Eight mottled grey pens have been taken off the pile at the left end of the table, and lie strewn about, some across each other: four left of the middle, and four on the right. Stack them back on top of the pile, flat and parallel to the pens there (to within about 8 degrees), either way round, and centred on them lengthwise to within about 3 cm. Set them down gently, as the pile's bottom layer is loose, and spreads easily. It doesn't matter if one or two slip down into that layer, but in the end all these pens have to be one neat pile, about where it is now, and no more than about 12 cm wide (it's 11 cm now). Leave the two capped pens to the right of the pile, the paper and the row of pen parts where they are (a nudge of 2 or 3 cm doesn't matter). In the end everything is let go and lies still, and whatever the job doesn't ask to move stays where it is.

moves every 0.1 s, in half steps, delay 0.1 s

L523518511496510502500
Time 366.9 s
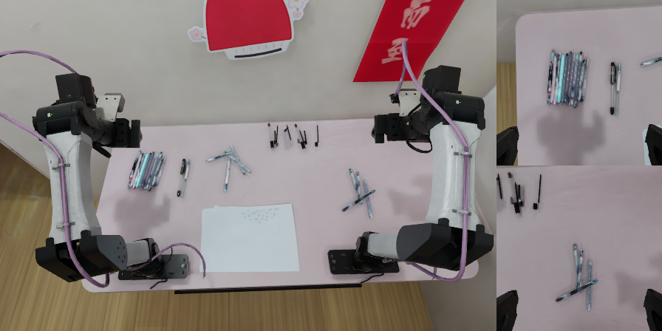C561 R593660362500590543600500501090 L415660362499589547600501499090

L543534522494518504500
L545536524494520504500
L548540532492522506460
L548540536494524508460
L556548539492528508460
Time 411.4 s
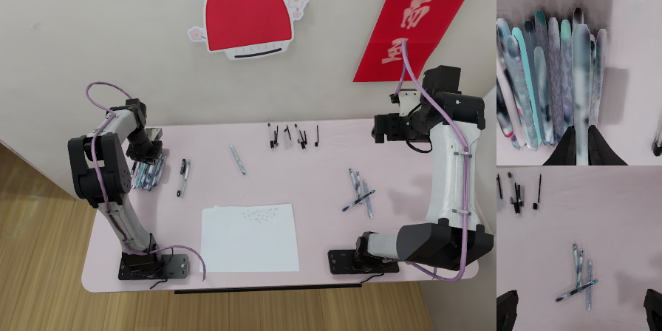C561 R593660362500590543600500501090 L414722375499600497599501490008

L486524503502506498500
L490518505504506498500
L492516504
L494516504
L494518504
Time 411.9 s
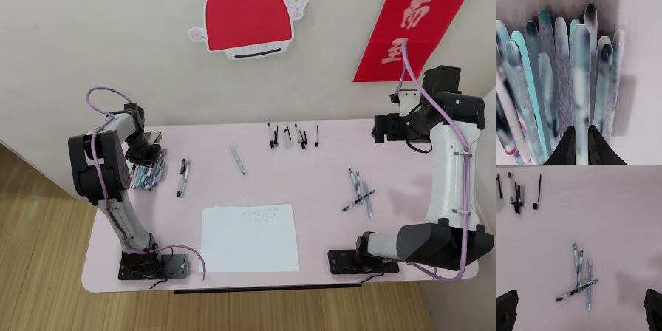C561 R593660362500590543600500501090 L412726375499600497599501487008

L494512502
L496510502
L496506502
L496506502
L496504500
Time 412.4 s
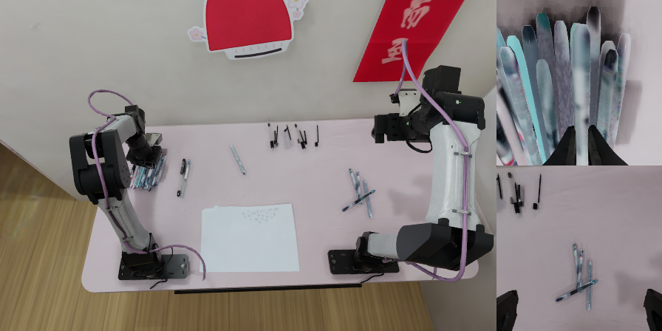C561 R593660362500590543600500501090 L412729375499600498599501487008

L498502500
L498502500
hold
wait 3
L496506498
L496510500
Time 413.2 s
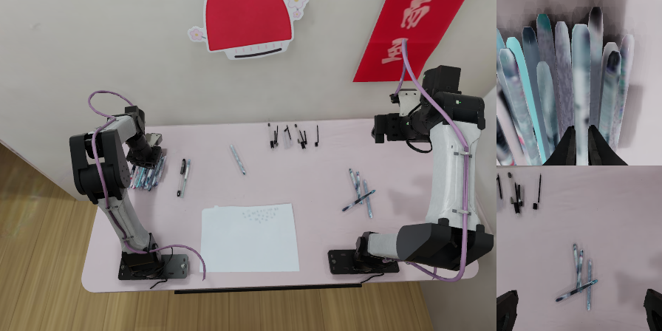C561 R593660362500590543600500501090 L411729375499600498599501486008

L498512500
L500510502
L502506502
L502504504
hold
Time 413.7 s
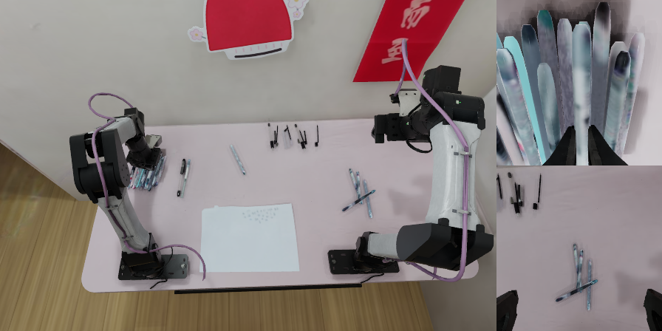C561 R593660362500590543600500501090 L411731375499600498599501486008

hold
hold
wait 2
R498522492496508502500 L502500500500500498507
R495544482494516504500 L502500500500500500507
R495562474488528507460 L502476500500500500505
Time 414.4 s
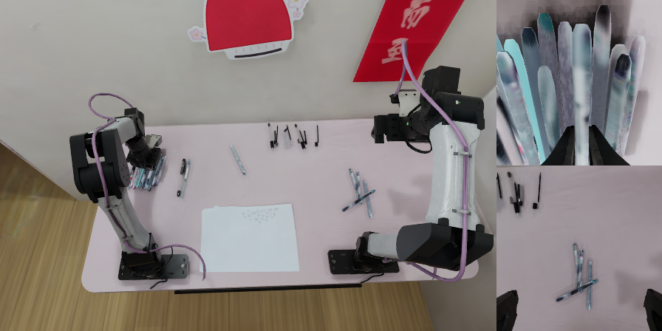C561 R592662362500591542600500499090 L411732375499600498599501486011

R495562474490534507460 L502452500
R497556480492538506460 L516426501500494500500
R499556480492542506480 L530404508502490500500
R501536488496534502489 L528412509504490500500
R501532490496530502500 L550424507504488500517
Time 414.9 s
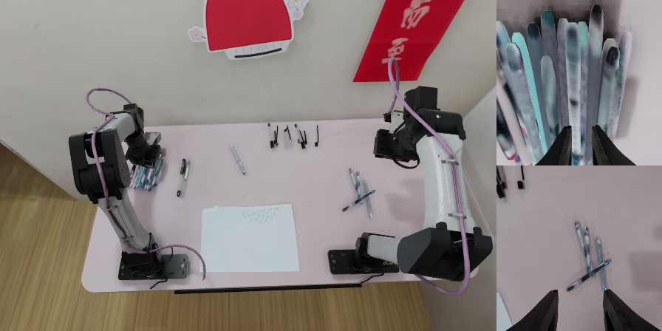C561 R590676356502595532598505481031 L412726376499600496599500488014

R501530490496528502500 L568440502502484500517
R499538484494530502500 L584444506502480500508
R499542482492530502500 L591446511504478500500
R499540484494530502500 L589446515506476500500
R501540484494530502500 L587452514506474500500
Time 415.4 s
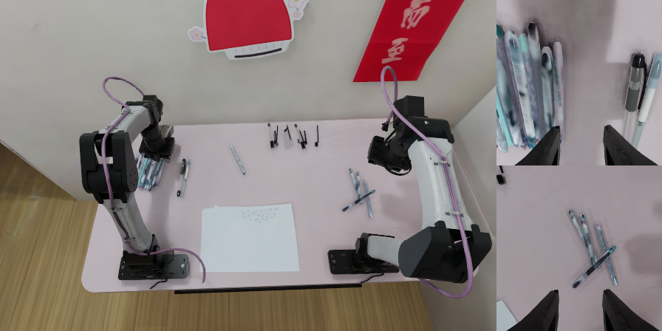C561 R589683353504597526594506465031 L426720377499600496600501493030

R501526490498522502500 L563460509506478500500
R501528488496522502500 L564468507504478500500
R501530488496524502500 L571472508502478500500
R499540482492526502500 L583472514502476500500
R499530486494520500500 L567480511502482500500
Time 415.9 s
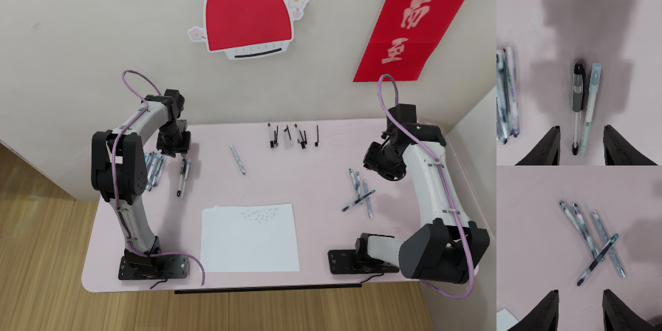C561 R589690351504598521587506452031 L441715380499600498600501502030

R499530488494522500500 L566488505498480500500
R501534488494524500500 L568488504498478502500
R499544482492526502500 L581488512500476502500
R501534484492520500500 L564488507500482502500
R499534486492522500500 L564490505500482502500
